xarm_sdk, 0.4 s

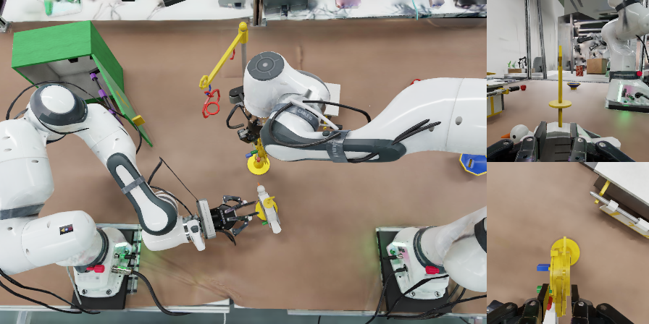R 306 -7 240, 0 0 -100, 36 -93 0, 27. L 119 15 103, 28 -96 -2, -96 -28 0, 28. Camera -38 26 1051, 32 2 -95, 0 -100 -2
right.set_servo_cartesian([305.9, -7.3, 240.4, -179.9, 0.0, 21.0])
right.set_gripper_position(266)
left.set_servo_cartesian([119.0, 15.1, 103.4, -179.1, -89.0, -74.4])
left.set_gripper_position(281)

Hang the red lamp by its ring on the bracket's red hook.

right.set_servo_cartesian([305.2, -7.9, 248.7, -179.8, 0.5, 21.2])
right.set_gripper_position(260)
left.set_servo_cartesian([119.1, 15.2, 103.4, -180.7, -89.0, -72.8])
left.set_gripper_position(280)
